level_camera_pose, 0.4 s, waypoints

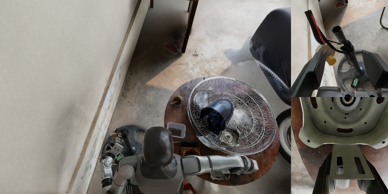R 484 1124 97, -3 100 2, 3 -1 100, 24. L -187 1092 254, 27 50 82, 80 36 -48, 55. Camera 1149, -2 89 46, 100 2 0
R621781274497600502503499600024 L453773313527550582580536452055

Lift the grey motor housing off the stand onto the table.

R626780271504600500505500600052 L453773313527550582580536452056
